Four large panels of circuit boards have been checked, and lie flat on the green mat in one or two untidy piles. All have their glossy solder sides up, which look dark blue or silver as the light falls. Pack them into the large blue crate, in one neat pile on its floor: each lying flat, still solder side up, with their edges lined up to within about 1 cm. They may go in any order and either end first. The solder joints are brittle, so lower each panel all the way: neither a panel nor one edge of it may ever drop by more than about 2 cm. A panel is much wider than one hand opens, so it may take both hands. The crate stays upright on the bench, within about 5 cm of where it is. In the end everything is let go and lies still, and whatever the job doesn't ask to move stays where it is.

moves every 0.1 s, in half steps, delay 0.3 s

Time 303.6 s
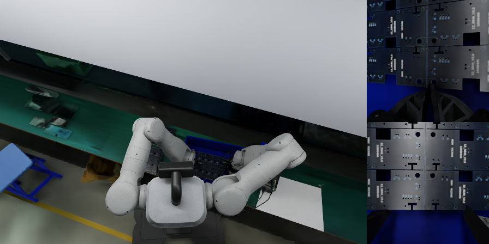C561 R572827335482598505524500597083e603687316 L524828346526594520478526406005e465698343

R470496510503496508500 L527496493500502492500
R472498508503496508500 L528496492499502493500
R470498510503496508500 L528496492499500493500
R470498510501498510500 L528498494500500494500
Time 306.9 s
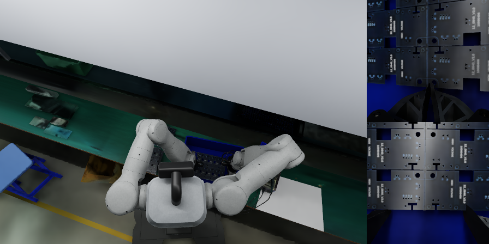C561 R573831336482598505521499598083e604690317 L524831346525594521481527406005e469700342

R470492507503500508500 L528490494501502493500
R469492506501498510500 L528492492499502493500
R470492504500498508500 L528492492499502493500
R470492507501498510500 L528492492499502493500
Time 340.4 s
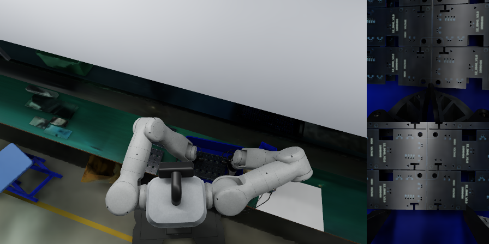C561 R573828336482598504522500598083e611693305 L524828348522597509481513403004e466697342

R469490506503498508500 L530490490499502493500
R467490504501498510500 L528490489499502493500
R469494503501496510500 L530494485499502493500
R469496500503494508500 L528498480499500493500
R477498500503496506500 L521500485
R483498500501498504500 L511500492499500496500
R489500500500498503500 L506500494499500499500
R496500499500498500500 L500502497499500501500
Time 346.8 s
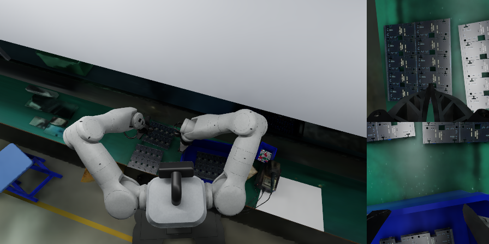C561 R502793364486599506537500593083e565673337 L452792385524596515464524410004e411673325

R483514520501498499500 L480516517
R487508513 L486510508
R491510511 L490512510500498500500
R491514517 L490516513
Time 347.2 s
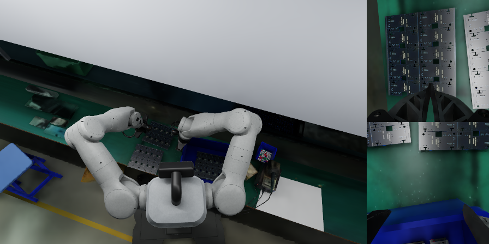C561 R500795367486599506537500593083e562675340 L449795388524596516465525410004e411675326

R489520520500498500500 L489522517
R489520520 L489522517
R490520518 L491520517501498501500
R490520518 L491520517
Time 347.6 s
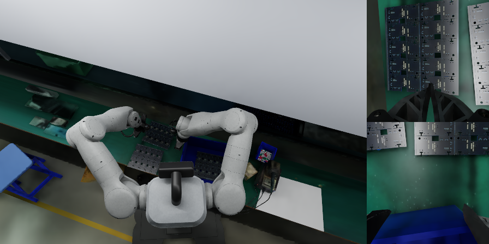C561 R497798370486599506536499593083e559678342 L446798391524595517466525409004e410678328

R490520518500498500500 L491520517
R489520520 L491522517
R494514514 L496514510e494520506
R496516513 L496516510e496520504
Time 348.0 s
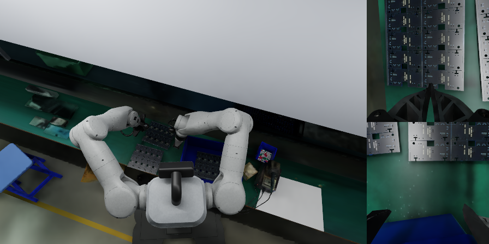C561 R495802374486599506536499593083e556681344 L443802394524596518467525409004e411682330

R496520516 L494518514
R494524517 L493524516501498499500
R494524517 L496524516
R494524517 L494524514
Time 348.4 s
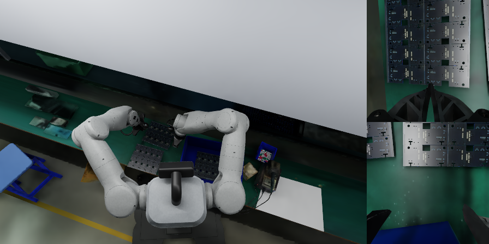C561 R493805377486599506535500594083e553685345 L441805397524595518467525409004e411686331

R494524517 L496524516
R494524517e470512504 L496524516
R493522516e469508503 L494524514
R499514513 L497516508
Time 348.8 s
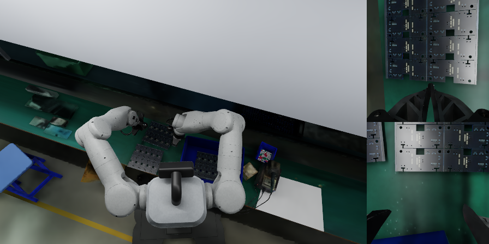C561 R492810380486599506535500594083e550689347 L439810400524595519468526409004e412690333

R499514510 L500514508
R497516511 L500516511e518510513
R497518511 L497518511e521512513
R497516511e475504500 L494518508
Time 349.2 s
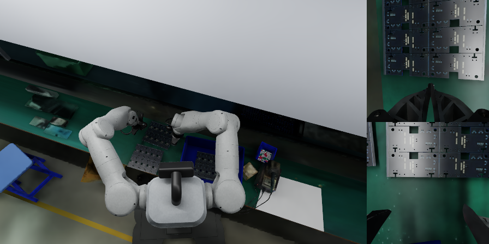C561 R490814383486599506535499594083e545692348 L438814403524595519467526409004e414695336

R497516508e470500498 L497514508
R501512510 L499514507
R500510511 L500512506501502499500
R499510507 L501510507
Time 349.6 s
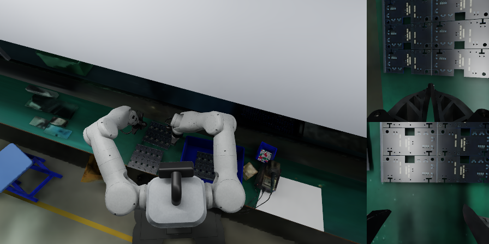C561 R489817385485599505535500594083e542694348 L437817405524595519467526409004e416697337

R499510504 L500508506e518506510
R500508506e477498497 L501508507e521504510
R500508506e475496497 L499508504
R503504508 L500506506
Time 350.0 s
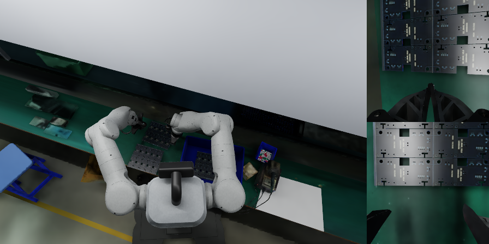C561 R488819386486599506535500594083e539695348 L436819406525595519467527410004e417700338

R501504507 L500508503
R499506504 L501506504
R500506503 L501506501
R500504503e480496497 L503504503
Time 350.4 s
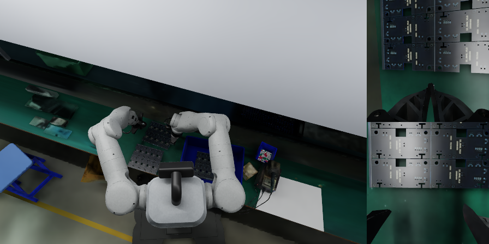C561 R488820388486599506535499594083e536695348 L436820408525595520467527410004e419701339

R501504501e477494494 L503504503e518500507
R504502507 L504504504e520500509
R503502508 L500504503
R500504506 L501502504
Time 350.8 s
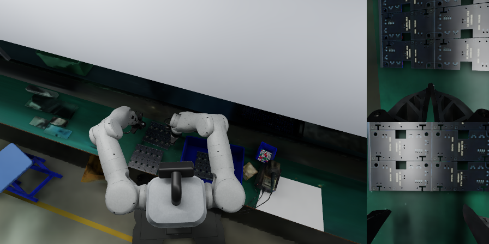C561 R487822387485599505535500594083e534696348 L435821408525595519467527410004e419702340

R501506501 L501504501
R501506501 L500504503
R500504503 L501506501
R500504503e486500497 L503506503
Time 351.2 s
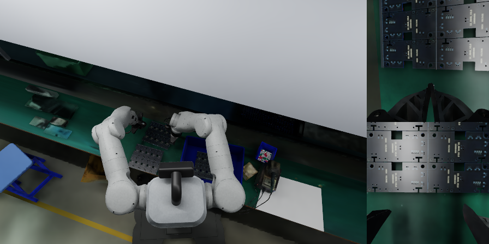C561 R487822389486599506535499594083e532696347 L435822409525595520467527410004e422703341

R503504503e484498496 L504504501
R503502503 L504500501e513498504
R504498504 L504500501e513496504
hold
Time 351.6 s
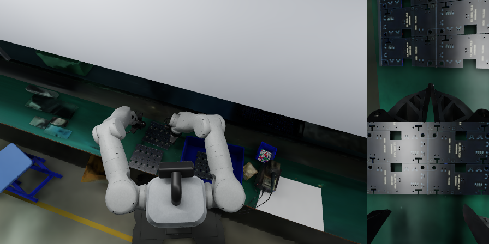C561 R487823389486599506535500594083e531697347 L434823409524595519467527410004e422704341

L503496503
hold
hold
hold
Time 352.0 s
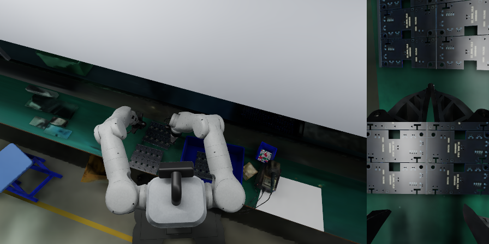C561 R487823389486599506535499594083e530697347 L435823409525595519467527410004e423704341

hold
hold
R496510493 L500510494504500499500
R493518487 L499520487507500499500
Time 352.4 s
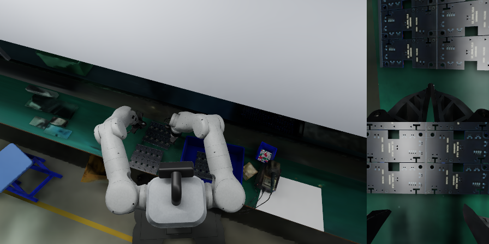C561 R487823389486599506535499594083e530697347 L435823409525595519467527410004e423704341

R492524483 L494526477504500499500
R489524483 L493526479504500499500
R489524483 L493528479506500497500
R490518487 L494524480
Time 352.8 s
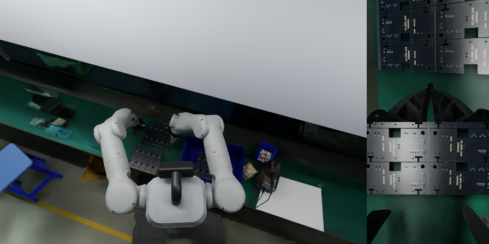C561 R487825388486599506535499594083e530698347 L436825408526594523467531411004e423704341

R490518496 L496524487
R490520501 L500524494
R494516500 L501520496
R493506504501498504500 L510510496500500497500e513506504
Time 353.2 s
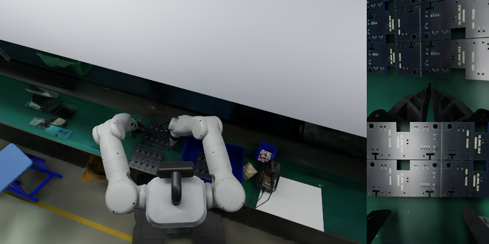C561 R486829385486599506535500594083e529701347 L435829405528593526467534412004e422705341

R486500508503498506500 L514502494499502496500e513502504
R486498508503500506500 L514502492497504497500
R486496506 L511502494499502496500
R483494506501500504500 L514500494
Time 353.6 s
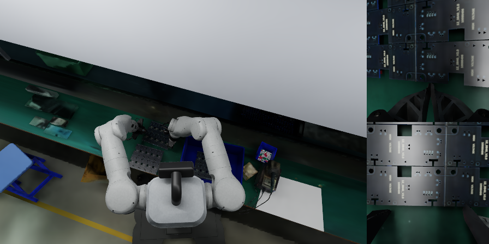C561 R483831386484598506534500594083e528703347 L437832404529592525467534412004e423707341

R482492504 L514502494
R477490506503500506500 L517500492497502494500
R476488507504500507500 L518498490497502494500
R475486508503500508500 L521498490497502494500
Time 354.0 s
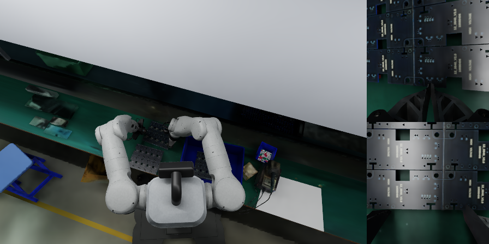C561 R483832386483598506535500594083e529703347 L437832404530592525467535412004e423707341

R473484510503500508500e490490496 L524498490497502494500
R470482510503500508500e487490496 L526500489496504493500
R472484511504498507500 L527500487496504493500e514500506
R472486511504498507500 L528502489496502493500e517500506
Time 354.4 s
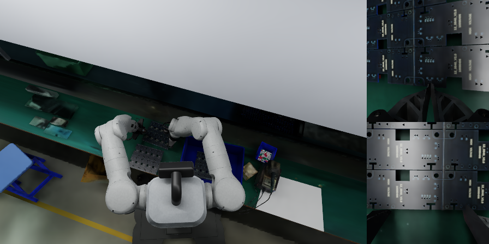C561 R483831386483598507535500594083e529703347 L437831404530592525467535412004e423707341

R473476510504498507500 L530492487497504494500
R473464510504498507500 L530478487497504494500
R472468511504500507500 L528482489497504494500
R467480510503500508500 L527494490497504494500
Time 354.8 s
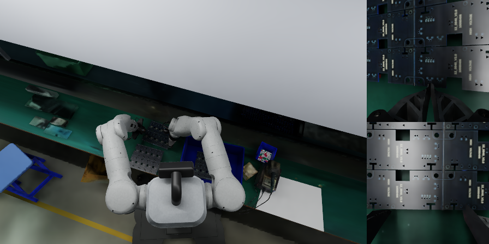C561 R483830386482598507535500594083e528701347 L437830404531592524468534412004e424706342

R467486507503500508500 L526504486497504494500
R469486508503500508500 L526504486497502494500
R470488507503500508500 L526504486497502494500
R469488508503498508500 L527504487497502494500
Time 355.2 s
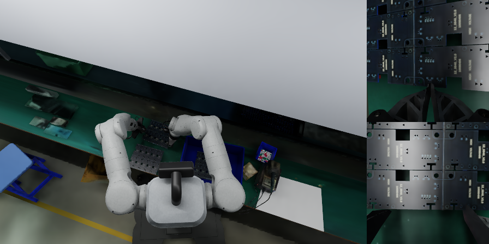C561 R483828387482598507535499594083e528699347 L437828405531592525467535412004e424704342

R469486508504498507500 L527504487496504493500
R469486508504500507500 L527504487496504493500
R469488508503500508500 L526504489497502494500
R469488508503498508500 L526504486497502494500
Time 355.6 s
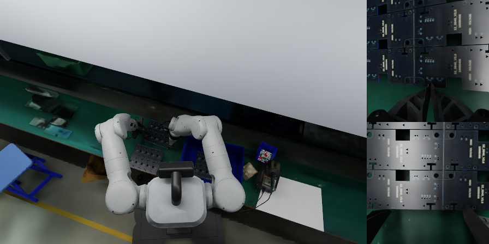C561 R483828386482598507535500594083e528699347 L437828404531592525468535412004e424703342

R470488510503498508500 L527504487497502494500
R470488510504498507500 L527502487497504494500
R470488510504500507500 L527502490497504494500
R470488510504500507500 L527502490497502494500
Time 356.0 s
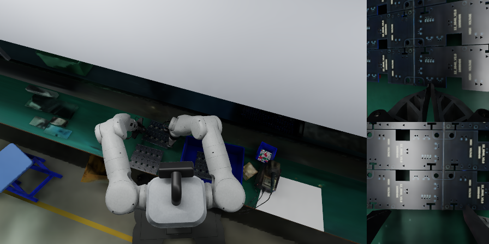C561 R483828386482598507535500594083e528699347 L437828404531592525468535412004e424704341

R470488510504500507500 L527502487497502494500
R470488510503498508500 L527504487497504494500
R469488508501498507500 L527504487496504496500
R470488510504498507500 L527504487496504493500
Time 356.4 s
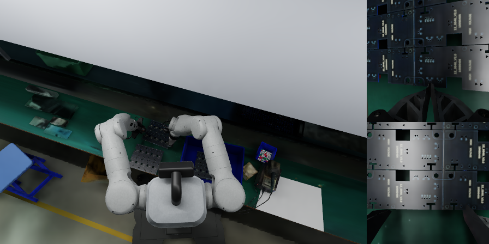C561 R483827386482598507535500594083e528699347 L437828404531592525468535412004e424704341

R473488510504500507500 L528504489496502493500
R472488508504500507500 L528504489497502494500
R470488510504500507500 L528504489497504494500
R470488510504498507500 L528504489497504494500
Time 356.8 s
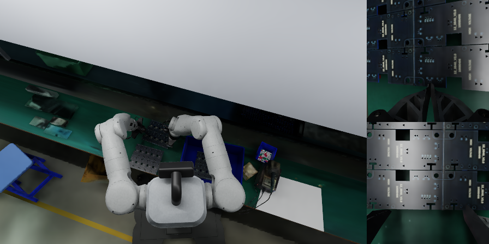C561 R483827386482598507535500594083e528699347 L437828404531592525467534412004e424703341

R472460508503498508500 L527476487497504494500
R475434506501498507500 L528450486497504494500
R484406493504500507500 L535422473497502494500
R496394476504498507500 L544408456496502496500
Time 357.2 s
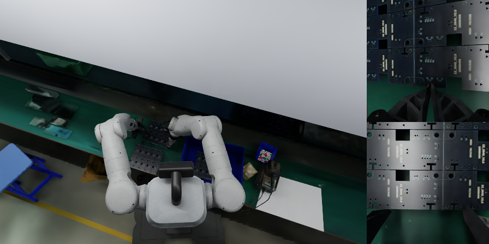C561 R483826386482598507535500594083e529696346 L437827404531592524467534412004e424700341

R507396462504498507500 L554406444496502496500
R512404455504500507500e558412471 L558410439496502496500e486406458
R517410446504500507500e565418466 L564416434496504496500e483416452
R523412446504500507500 L568416435494506494500
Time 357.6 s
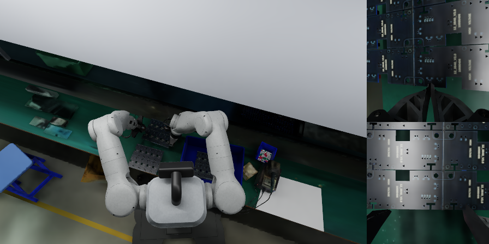C561 R487811381482598506534500594083e533683343 L440813399531592523468533411004e423687338

R530416448504502507500 L574418438496508496500
R533418451506504506500 L577422441497508497500
R543424452504504504500 L585426444496508496500
R551428455504504504500e581448434 L594430447496510496500e506452458
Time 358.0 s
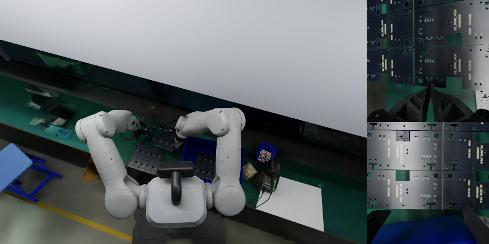C561 R495795368481598506536501593083e545666336 L449797387530593520467530411004e422670329

R538454473504502504500e567472456 L579458461497510497500e502476476
R518480490504502504500 L561480476497506494500
R510492496503502506500 L550494479497506494500
R508492497503500506500 L548496480497506497500
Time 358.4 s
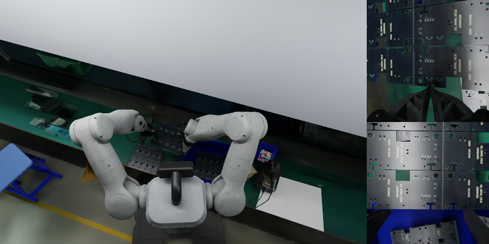C561 R507783357481598508539500592083e557655325 L461784377530594517464528411004e424659322

R510490496504500504500 L548498480497506497500
R510490496504500504500 L548496478497506497500
R510492496504500507500 L548496478496506496500
R504492499504500507500 L543496480497506494500e500502503
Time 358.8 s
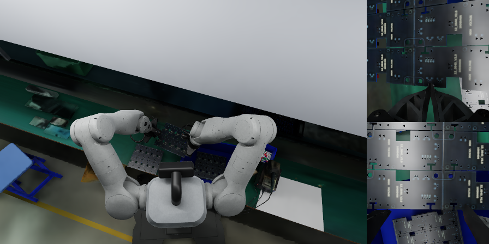C561 R513782354482598508541500591083e563653321 L468783375530594516462527412004e426658321

R503494500504500504500 L543500483499504496500e500506506
R506496500 L545504480497504497500
R510498499e528504492 L548504480496504496500
R510498499503500506500e530506490 L548502480496506496500
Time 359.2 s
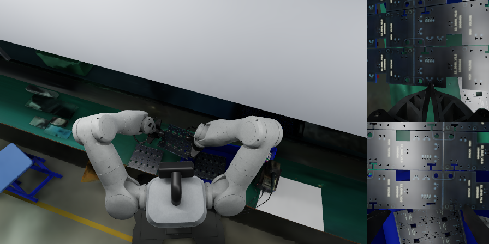C561 R517782352482598508542500591083e567652318 L472782373530594515461527412004e428658321

R510498499503502506500 L551502480497506494500
R511498500503500506500 L551502480497504494500
R511498500504500504500 L550504479496504496500
R507496501504500504500 L545504480497506497500
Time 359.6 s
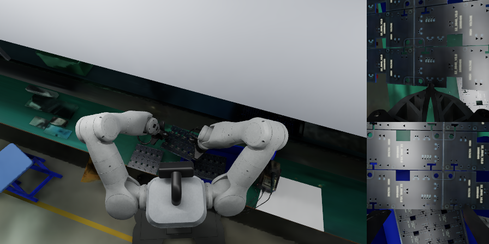C561 R523783350482598508543500590083e571653317 L478783371530594514460525412004e430658323

R507496501506498506500 L545504480497506497500
R510498501504498507500 L547504479496504496500e504510510
R510498499503500506500 L548504478496504496500e503512511
R511498500 L550502479497504494500
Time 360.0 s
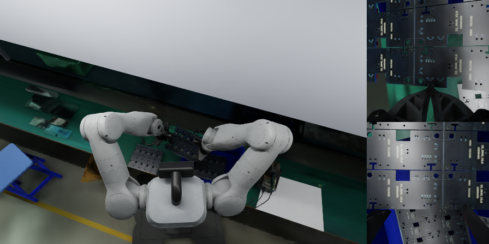C561 R528784348482598509543500590083e574653314 L483784370529595513459525412004e432659324

R511498500504498504500e526506486 L550502479496504496500
R510498499503498506500e528508486 L550502476496504496500
R510498499503500506500 L548502478496504496500
R508498500503500506500 L547502479497504494500
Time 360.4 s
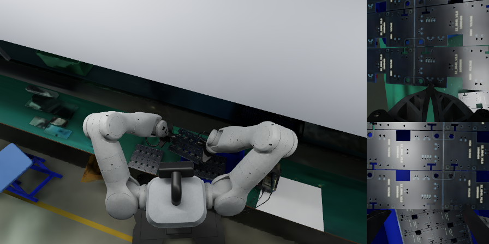C561 R533785346482598509544500590083e577653312 L489785368529595512459524412004e434660326

R507500501504498504500 L545504478
R508500500504498504500 L547504476497502497500
R510502499503498506500 L548506472
R510502499503498506500 L548504472496504496500e507514513
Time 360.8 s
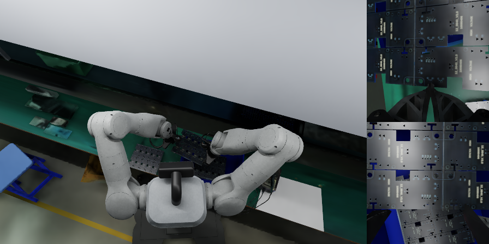C561 R538786344482598509544500590083e581654309 L494786366529595512459523412004e437661328

R510502499503496506500 L547504473496504496500e504516513
R510500499504496507500 L548504475494502494500
R510500499503498506500e521506485 L548504475497502494500
R506500500 L545504475497504494500
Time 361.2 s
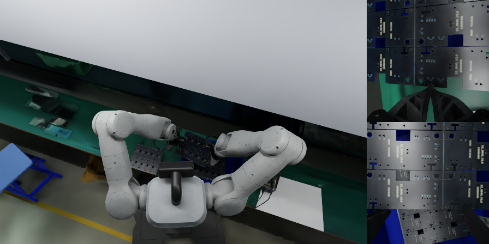C561 R544788342482598508543500590083e583654308 L499788364528595511460522411004e440663329

R506504497504498504500 L545506472496504496500
R506506497506498506500 L545508472496502496500
R504508496503498506500 L545510472496502496500
R506508497503498506500 L545510472496502496500
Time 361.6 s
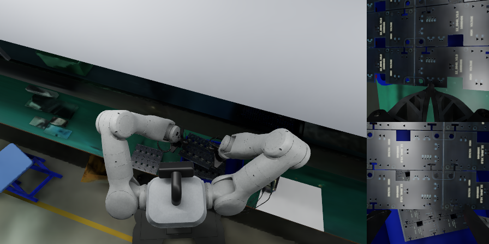C561 R549789340482598508542500591083e586655305 L504790362528596511460521411004e442664331

R506508497503496506500 L547508471497504494500
R506508497503496506500 L547508471497504494500
R504508496503498506500 L544508471496502496500
R501508496503498506500 L543508472494502494500e508520511
